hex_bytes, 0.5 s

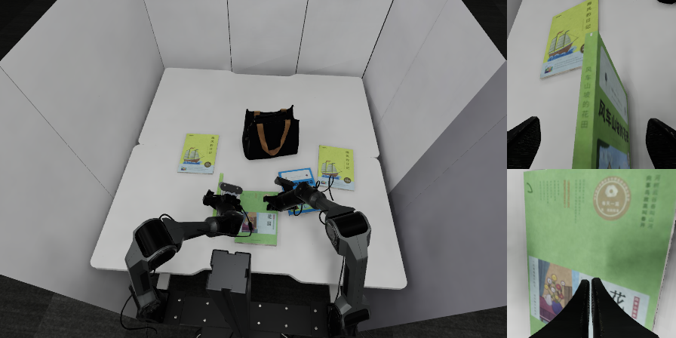R 77 1022 500, -52 84 16, 85 53 0, 0. L -117 933 502, -28 59 76, 88 47 -4, 78. Camera 1084, 1 83 56, 100 -1 0

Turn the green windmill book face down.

800800800825819803FFF77C7DC87D6A47B5618324
